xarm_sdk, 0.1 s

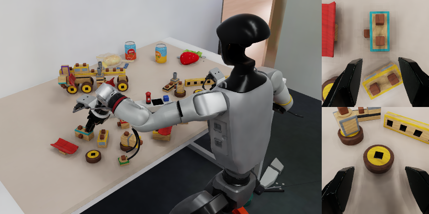R 309 -201 36, 87 4 -49, 4 -100 -1, 68. L 365 318 63, 46 18 -87, 38 -92 1, 47. Camera -525 738 754, 65 -54 -54, -64 -77 -1
right.set_servo_cartesian([308.6, -200.5, 36.1, -179.1, -60.5, 1.5])
right.set_gripper_position(697)
left.set_servo_cartesian([365.2, 318.5, 62.9, 179.5, -29.6, 22.6])
left.set_gripper_position(481)

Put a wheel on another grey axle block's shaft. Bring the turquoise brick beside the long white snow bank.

right.set_servo_cartesian([308.6, -200.5, 35.9, -179.4, -60.5, 1.8])
right.set_gripper_position(686)
left.set_servo_cartesian([365.1, 318.4, 62.9, 179.6, -29.6, 22.5])
left.set_gripper_position(473)
